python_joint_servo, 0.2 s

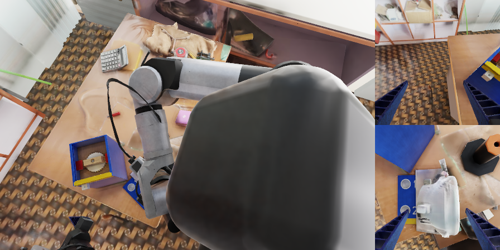R joints -89 -19 95 -114 -56 91 57, 263 -11 98, 38 -17 -91, -42 -91 -1, 103. L joints -9 8 8 -137 14 83 93, 443 222 226, 80 -12 -58, -14 -99 0, 103. Camera 131 17 889, 9 -31 -95, -96 -29 0
right.servo_j([-1.560, -0.324, 1.650, -1.987, -0.981, 1.582, 0.991])
right.gripper.move(0.103)
left.servo_j([-0.152, 0.147, 0.132, -2.387, 0.247, 1.453, 1.620])
left.gripper.move(0.103)

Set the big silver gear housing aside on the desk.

right.servo_j([-1.534, -0.304, 1.692, -1.946, -0.944, 1.551, 0.993])
